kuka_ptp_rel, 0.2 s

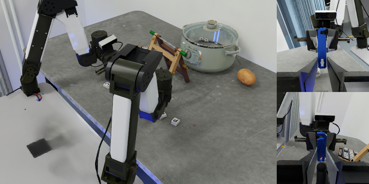R joints 26 98 28 70 -61 -14, 255 -15 154, 7 100 0, 98 -7 21, 15. L joints -23 113 34 86 72 7, 260 11 138, -8 -100 4, -98 7 -21, 17. Camera -263 -715 736, 49 62 -61, 78 -62 0

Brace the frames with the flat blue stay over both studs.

R: PTP_REL {A1 -0.07, A2 -0.03, A3 0.05, A4 0.10, A5 -0.40, A6 0.02}
R: GRIP(2.8)
L: PTP_REL {A1 -0.05, A2 0.00, A3 0.00, A4 0.00, A5 0.00, A6 0.00}
L: GRIP(30.5)
